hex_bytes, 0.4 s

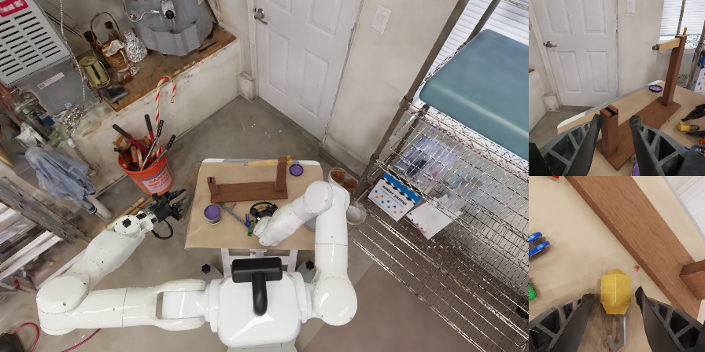R 25 1262 542, -6 75 66, 61 -49 62, 39. L -296 1043 514, 61 30 73, 77 0 -64, 31. Camera 1283, 2 86 50, 100 -2 0

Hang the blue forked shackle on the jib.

84C86A66380080080088378E8BB8BD720715A4B793
